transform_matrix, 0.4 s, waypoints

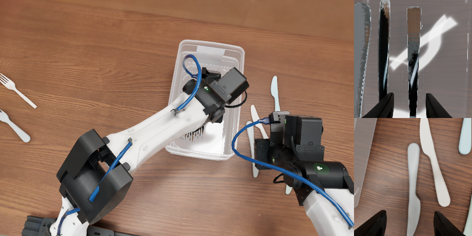R 308 -204 111, 40 8 -91, 21 -98 0, 45. L 400 -27 77, 35 3 -94, 2 -100 -3, 31. Camera 141 3 754, 30 5 -95, 17 -99 0
right matrix: 0.893 0.214 0.395 0.308 0.197 -0.977 0.084 -0.204 0.404 0.003 -0.915 0.111; gripper: 0.045
left matrix: 0.938 0.019 0.347 0.400 0.007 -0.999 0.033 -0.027 0.347 -0.029 -0.937 0.077; gripper: 0.031

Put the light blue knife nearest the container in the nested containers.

right matrix: 0.917 0.183 0.356 0.327 0.169 -0.983 0.069 -0.200 0.362 -0.003 -0.932 0.019
left matrix: 0.930 0.060 0.362 0.403 0.052 -0.998 0.032 -0.029 0.363 -0.012 -0.932 0.178; gripper: 0.032
